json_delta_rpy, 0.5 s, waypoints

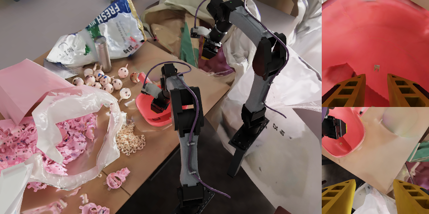R 316 -286 234, 30 28 -91, 51 -85 -9, 54. L 380 -45 47, 41 10 -90, 26 -96 1, 27. Camera -165 580 1137, 39 -46 -80, -77 -64 0

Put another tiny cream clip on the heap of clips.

{"left": {"position": {"x": 10.8, "y": 1.8, "z": -30.0}, "rotation": {"roll": 0.0, "pitch": 0.4, "yaw": -0.1}, "grip": 0.30}}
